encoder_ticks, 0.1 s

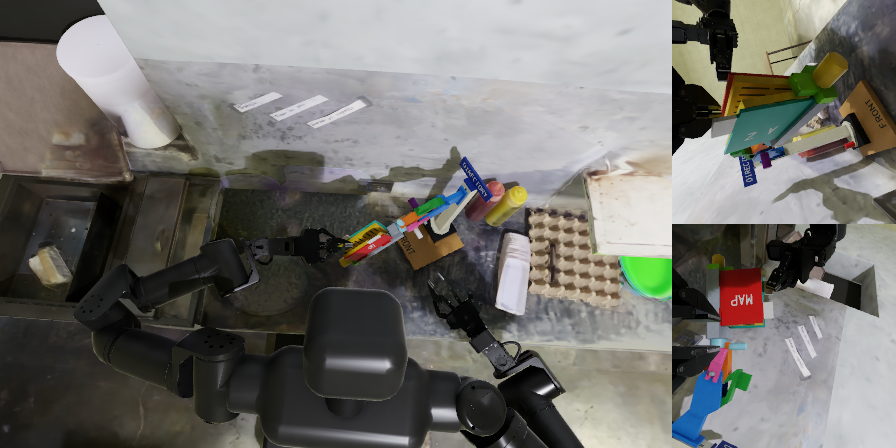R joints 88 -48 -35 -143 -18 -32 5, 255 -208 351, 75 66 0, 62 -70 36, 23. L joints -31 70 -52 -138 -136 -6 21, 327 13 346, 18 -96 -21, 95 11 30, 0. Camera 37 29 1284, 34 2 -94, 8 -100 1
3047,1499,1648,417,1840,1686,2106,23,1700,2850,1459,476,502,1976,2291,0

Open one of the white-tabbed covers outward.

3047,1499,1648,417,1840,1686,2106,24,1696,2846,1460,516,498,1991,2314,0
